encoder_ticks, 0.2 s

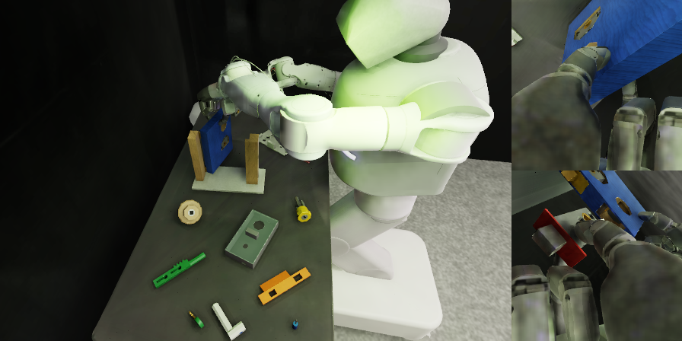R joints 2 -32 98 105 -105 25 -8, 474 -284 165, 41 63 -66, -84 55 1, 17, tips -48 -79 196, -46 -104 196, -29 -73 101, -9 -76 96, 11 -84 87. L joints 98 -4 -10 63 -91 34 -23, 549 -110 203, 14 13 -98, 93 -37 8, 26, tips -44 79 195, -45 115 195, -23 80 98, -2 81 92, 15 86 84. Camera 364 727 826, 4 -70 -72, -100 -5 0
2075,1683,3166,3243,852,2332,1958,17,-48,-79,196,-46,-104,196,-29,-73,101,-9,-76,96,11,-84,87,3158,2008,1940,2769,1009,2433,1782,26,-44,79,195,-45,115,195,-23,80,98,-2,81,92,15,86,84

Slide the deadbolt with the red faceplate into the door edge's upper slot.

2094,1676,3154,3231,855,2341,1974,0,-48,-78,196,-46,-103,196,-29,-73,101,-9,-77,96,11,-84,87,3158,2008,1940,2769,1009,2433,1782,0,-44,79,195,-45,115,195,-23,80,98,-2,81,92,15,86,84
